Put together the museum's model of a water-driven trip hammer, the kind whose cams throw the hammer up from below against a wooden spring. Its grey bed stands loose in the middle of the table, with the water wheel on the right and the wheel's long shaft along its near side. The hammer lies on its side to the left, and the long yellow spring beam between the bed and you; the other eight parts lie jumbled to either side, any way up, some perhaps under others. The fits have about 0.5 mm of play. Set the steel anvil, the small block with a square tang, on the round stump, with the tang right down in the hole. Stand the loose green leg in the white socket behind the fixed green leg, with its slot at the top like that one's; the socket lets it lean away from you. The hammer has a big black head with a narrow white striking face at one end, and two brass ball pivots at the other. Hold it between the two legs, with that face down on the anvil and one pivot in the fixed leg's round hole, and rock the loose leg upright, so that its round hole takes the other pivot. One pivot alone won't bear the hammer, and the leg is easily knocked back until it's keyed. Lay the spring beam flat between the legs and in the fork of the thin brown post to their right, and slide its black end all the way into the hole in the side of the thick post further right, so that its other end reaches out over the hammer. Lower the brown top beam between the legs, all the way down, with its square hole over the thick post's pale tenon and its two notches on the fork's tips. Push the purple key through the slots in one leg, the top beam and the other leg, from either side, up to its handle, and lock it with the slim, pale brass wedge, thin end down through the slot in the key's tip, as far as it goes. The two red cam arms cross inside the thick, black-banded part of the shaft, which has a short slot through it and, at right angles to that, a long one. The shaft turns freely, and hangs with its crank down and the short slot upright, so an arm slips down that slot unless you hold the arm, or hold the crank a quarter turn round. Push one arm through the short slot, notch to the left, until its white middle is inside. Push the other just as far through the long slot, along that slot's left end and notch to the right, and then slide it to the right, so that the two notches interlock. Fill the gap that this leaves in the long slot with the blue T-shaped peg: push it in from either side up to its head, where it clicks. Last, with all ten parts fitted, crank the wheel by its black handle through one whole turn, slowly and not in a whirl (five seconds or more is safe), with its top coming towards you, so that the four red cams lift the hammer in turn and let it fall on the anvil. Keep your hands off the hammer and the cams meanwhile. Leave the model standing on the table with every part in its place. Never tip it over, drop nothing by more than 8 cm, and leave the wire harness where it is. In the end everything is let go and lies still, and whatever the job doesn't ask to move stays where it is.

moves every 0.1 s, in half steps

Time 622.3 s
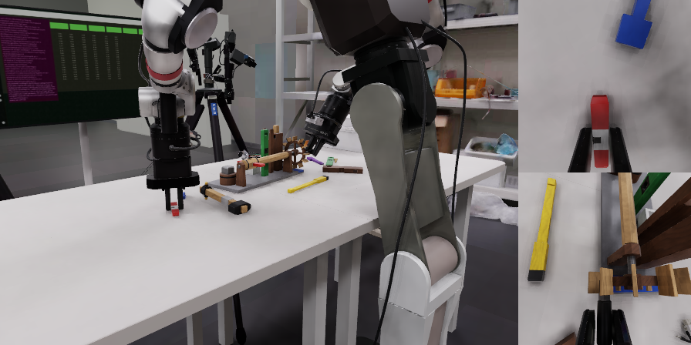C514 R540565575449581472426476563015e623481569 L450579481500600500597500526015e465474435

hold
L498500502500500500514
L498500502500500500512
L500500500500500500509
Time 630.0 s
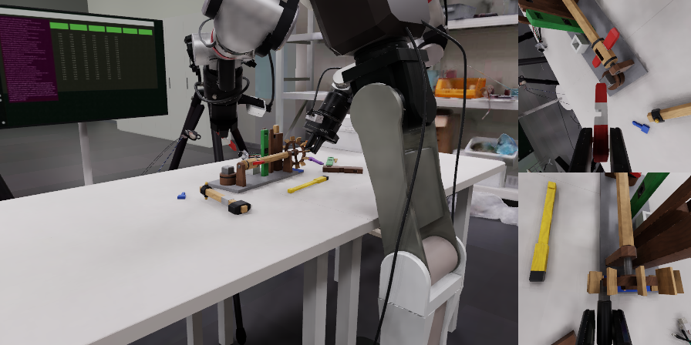C514 R540563575449581472426476563015e623481569 L477538514493581558504559419015e496479415

L533488556472546543490
L531490556470548541490
L531492554466548540490
L531492558463546536490
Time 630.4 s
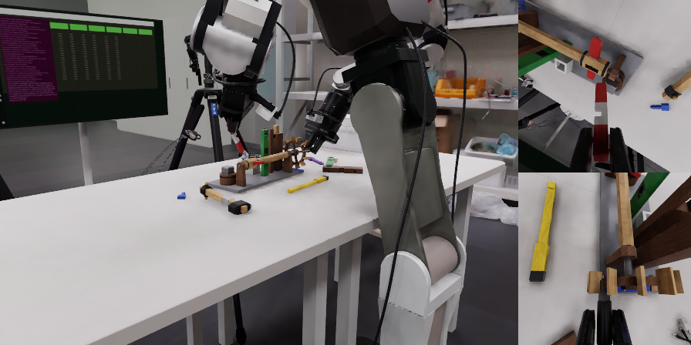C514 R540563575449581472426476563015e623481569 L484537523485590540462532413015e486487435

L533494558461546534490
L531498554464542530490e249330772
L501510530456542541490e311298795
L469522509464526540490e394336727
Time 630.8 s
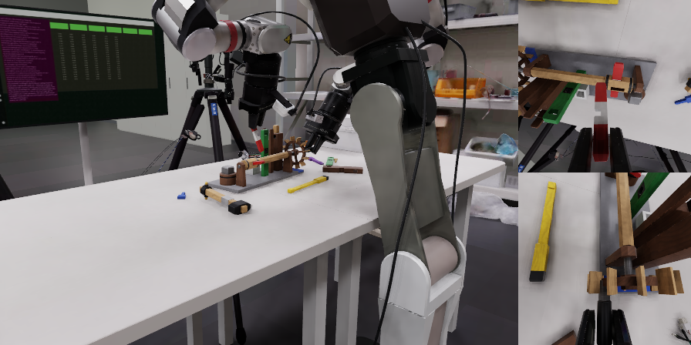C514 R540563575449581472426476563015e623481569 L497538533485595528439514422015e461476468

L447526498475512536490e449382650
L452512501489504522490e482440566
L488504502497502507490
hold
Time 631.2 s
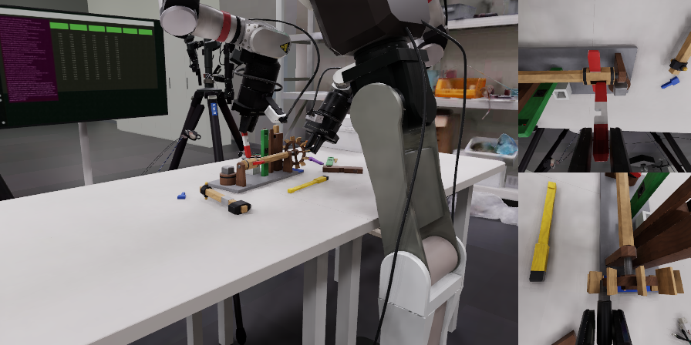C514 R540563575449581472426476563015e623481569 L491540533474594521435500424015e456463484

hold
hold
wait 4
L498502500500500498490
L498504502
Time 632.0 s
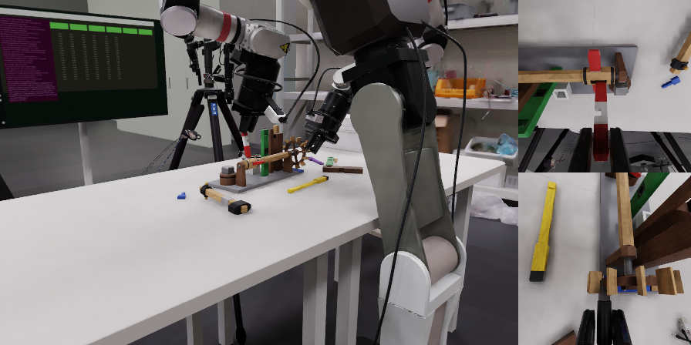C514 R540563575449581472426476563015e623481569 L490540533474594522435500424015e456463485

L498504500e493476517
L500504500e494470523
L498504502500502498490
L500506500
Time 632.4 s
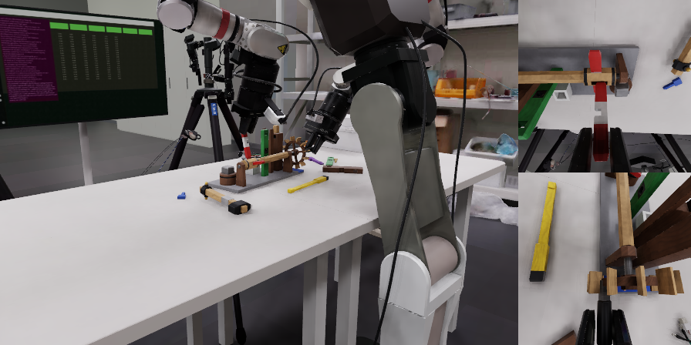C514 R540563575449581472426476563015e623481569 L490541534475594522435501424015e455459487

L500504498
L502506498e499476522
L502506498e500472528
L500504500
